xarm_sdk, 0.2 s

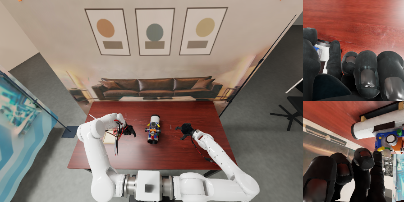R 411 -247 247, -13 41 -90, -94 -34 -2, 73, tips -77 -109 163, -51 -199 171, -30 -151 102, -14 -149 95, -2 -130 70. L 386 150 229, -53 -78 -33, 29 20 -94, 27, tips -26 137 201, -10 163 189, -1 133 118, 2 131 100, 14 126 83. Camera -71 -30 1282, 63 4 -77, 4 -100 -2
right.set_servo_cartesian([411.1, -247.2, 246.8, -179.0, 25.2, -69.6])
right.set_gripper_position(643)
right.move_thumb(-76.7, -108.9, 163.2)
right.move_index(-51.1, -198.8, 171.3)
right.move_middle(-30.2, -150.7, 101.8)
right.move_ring(-13.8, -149.1, 95.2)
right.move_little(-2.5, -130.1, 69.8)
left.set_servo_cartesian([386.1, 150.3, 229.3, -109.3, 7.2, 143.4])
left.set_gripper_position(245)
left.move_thumb(-25.7, 136.9, 200.7)
left.move_index(-9.8, 163.1, 189.3)
left.move_middle(-0.9, 133.1, 117.8)
left.move_ring(2.3, 131.3, 99.7)
left.move_little(14.2, 125.9, 83.2)

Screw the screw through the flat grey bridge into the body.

right.set_servo_cartesian([411.2, -247.3, 246.8, -179.0, 25.2, -69.6])
right.set_gripper_position(664)
right.move_thumb(-76.0, -109.8, 163.5)
right.move_little(-2.6, -130.1, 69.5)
left.set_servo_cartesian([384.0, 141.2, 225.1, -102.1, 1.8, 147.9])
left.set_gripper_position(231)
left.move_ring(2.2, 131.4, 99.6)
left.move_little(14.3, 125.8, 83.4)
